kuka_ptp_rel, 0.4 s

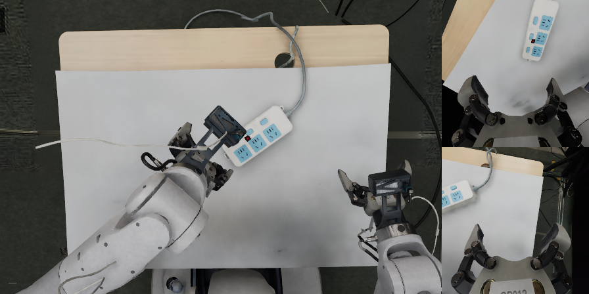R joints -101 -78 93 -127 -78 -5 66, 447 -241 100, 78 11 -61, 16 -99 2, 126. L joints 36 -61 -37 -94 31 5 -87, 484 108 157, 25 -20 -95, -67 -74 -2, 124. Camera 581 76 901, -12 1 -99, 0 -100 -1

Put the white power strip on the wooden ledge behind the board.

L: PTP_REL {A1 -12.81, A2 -22.87, A3 16.13, A4 32.53, A5 -6.56, A6 -9.33, A7 -0.04}
L: GRIP(111.5)
